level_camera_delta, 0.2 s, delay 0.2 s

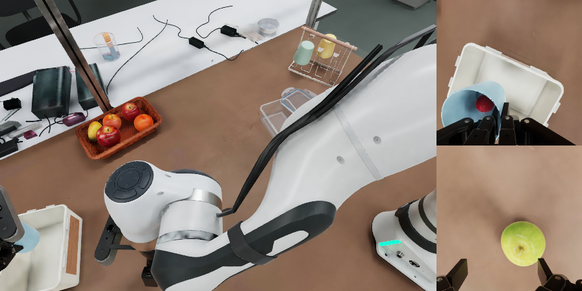R -146 650 97, -6 99 -13, 4 13 99, 88. L -470 576 104, -6 99 10, 63 12 -76, 5. Camera 773, -1 83 55, 100 1 0

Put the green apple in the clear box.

R493521520516496493499 L497500492498499501495
